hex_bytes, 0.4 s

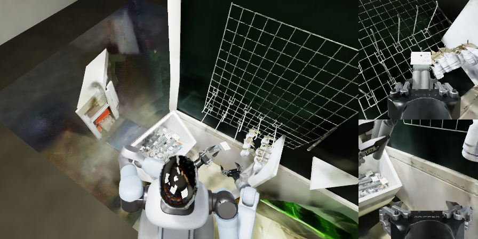R 348 1265 393, -18 58 80, 98 2 20, 104. L 251 1121 444, 79 -25 56, 60 53 -60, 42. Camera 1821, 1 86 51, 100 -1 0

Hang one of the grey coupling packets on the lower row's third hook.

8008008008008008000009578199CF7F97F9807A62
